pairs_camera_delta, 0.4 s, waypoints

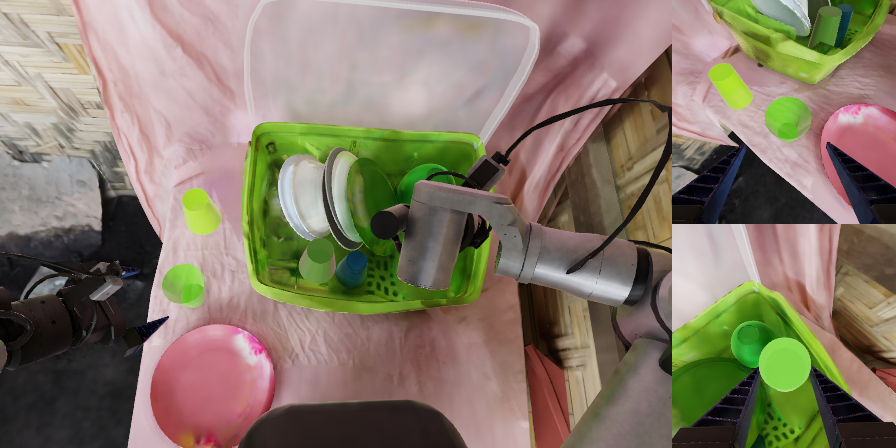R 218 -24 804, 39 -18 90, 74 65 -19, 59. L -328 124 797, 55 -16 82, 59 77 -24, 102. Camera 945, 10 -37 -92

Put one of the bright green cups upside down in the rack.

R: position x=-5 y=+21 z=+52 rotation rx=+0.1 ry=-0.1 rz=+0.0 grip=-16 | L: position x=+9 y=+1 z=+15 rotation rx=-0.2 ry=-0.2 rz=+0.0 grip=+1
